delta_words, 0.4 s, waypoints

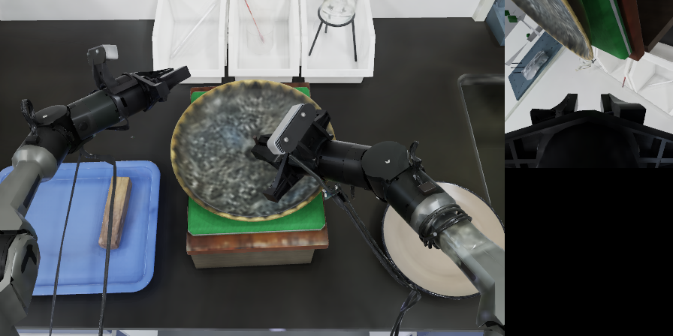R 7 653 394, -72 50 48, -52 5 -85, 5. L -145 642 535, 73 20 66, -61 64 47, 31. Camera 869, -2 88 48, 100 2 0

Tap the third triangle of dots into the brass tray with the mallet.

R close 5 L left 55 down 28 near 73 tipaway 1 ccw 19 tipleft 15 open 1
